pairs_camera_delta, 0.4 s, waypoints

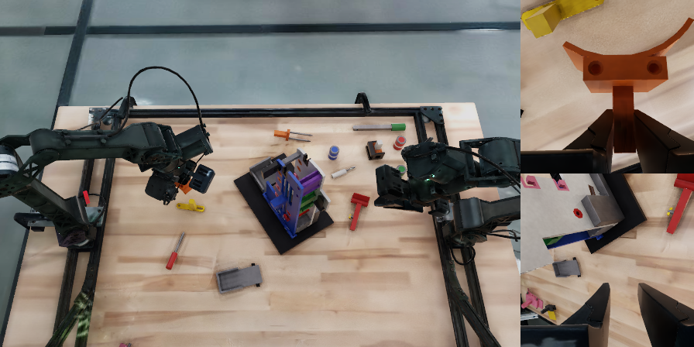R 256 61 877, -57 34 75, 82 27 50, 19. L -194 -9 1058, 6 15 99, -90 -43 12, 13. Camera 1041, -1 -43 -90

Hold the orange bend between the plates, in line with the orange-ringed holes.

R: position x=+0 y=+0 z=+0 rotation rx=+0.1 ry=-0.1 rz=+0.0 grip=+1 | L: position x=+70 y=+60 z=-69 rotation rx=+17.2 ry=+18.2 rz=+11.8 grip=-13
